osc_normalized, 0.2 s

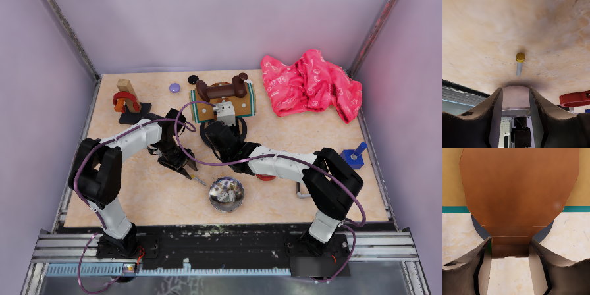R 357 -11 134, 89 12 -43, 14 -99 2, 43. L 241 109 56, -15 -22 -97, 85 -53 -1, 30. Camera -161 -26 951, 49 2 -87, 0 -100 -3

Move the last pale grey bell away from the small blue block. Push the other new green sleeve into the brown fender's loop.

[0.000, 0.000, 0.004, 0.000, 0.000, 0.000, 0.38, 0.000, 0.000, 0.000, 0.000, 0.000, 0.000, 0.33]
